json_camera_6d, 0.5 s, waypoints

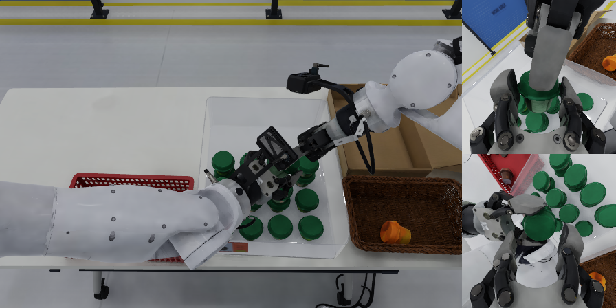R 123 -1 620, -64 43 64, 59 -25 77, 68. L 111 12 643, 70 -42 58, 62 75 -21, 63. Camera 773, -2 -57 -82
{"right": {"position": [0.123, -0.001, 0.620], "rotation": [-0.489, -0.867, 0.096, 0.593, -0.250, 0.766], "gripper": 0.068}, "left": {"position": [0.111, 0.012, 0.643], "rotation": [0.351, -0.509, -0.786, 0.624, 0.753, -0.209], "gripper": 0.063}}

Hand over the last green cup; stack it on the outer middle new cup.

{"right": {"position": [0.105, 0.014, 0.642], "rotation": [-0.489, -0.866, 0.103, 0.598, -0.246, 0.763], "gripper": 0.066}, "left": {"position": [0.111, 0.012, 0.643], "rotation": [0.352, -0.507, -0.787, 0.623, 0.754, -0.207], "gripper": 0.053}}
